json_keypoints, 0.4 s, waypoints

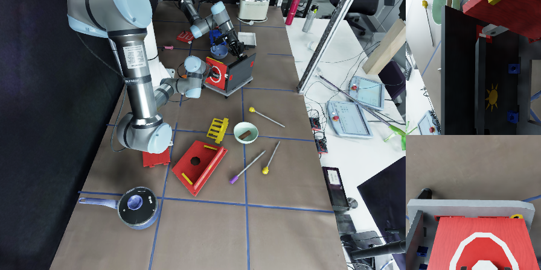R 402 -74 152, 35 62 -70, -88 48 -1, 44. L 559 10 216, 53 -46 -72, -52 49 -70, 8. Camera 404 -1125 1024, -3 57 -82, 100 7 1
{"right": {"points": [360.3, -147.9, 236.2, 430.2, -89.0, 152.1, 374.0, -58.0, 151.5]}, "left": {"points": [496.4, 64.4, 301.9, 552.1, 16.5, 205.9, 566.9, 2.6, 225.6]}}

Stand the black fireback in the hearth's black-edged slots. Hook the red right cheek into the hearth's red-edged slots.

{"right": {"points": [361.4, -147.7, 237.9, 431.2, -89.7, 153.0, 374.2, -58.2, 152.6]}, "left": {"points": [496.7, 64.5, 301.9, 554.4, 14.6, 208.7, 565.1, 4.6, 222.9]}}
